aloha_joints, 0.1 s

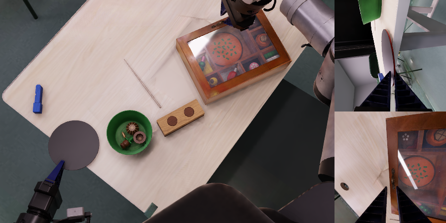R joints -61 -62 55 -49 -88 60 5, 508 -438 103, 26 -3 -97, -96 13 -26, 20. L joints -10 16 3 -61 106 53 -68, 420 135 5, 59 -74 -32, -20 25 -95, 9. Camera 136 -16 1105, 23 -14 -96, -54 -84 0
[-0.179, 0.282, 0.051, -1.059, 1.852, 0.923, -1.179, 0.08, -1.061, -1.089, 0.958, -0.857, -1.529, 1.055, 0.095, 0.20]

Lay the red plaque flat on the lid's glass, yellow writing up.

[-0.132, 0.304, 0.026, -1.186, 1.814, 0.890, -1.289, 0.00, -1.061, -1.089, 0.958, -0.857, -1.529, 1.055, 0.095, 0.19]
